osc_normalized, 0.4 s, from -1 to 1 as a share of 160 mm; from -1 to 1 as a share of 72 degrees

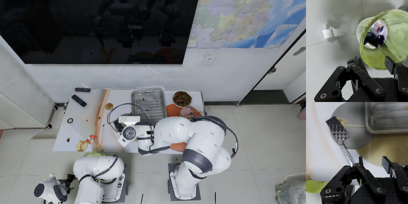R 266 112 687, 37 6 -93, 5 -100 -5, 47. L -27 557 426, 19 -13 -97, 96 -19 21, 60. Camera -164 -10 1797, 53 -3 -85, -2 -100 2

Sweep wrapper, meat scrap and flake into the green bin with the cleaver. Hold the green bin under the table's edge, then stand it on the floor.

[-0.043, 0.167, -0.105, -0.004, -0.051, 0.155, -0.07, 0.034, -0.086, -0.285, 0.012, -0.043, 0.001, -0.39]
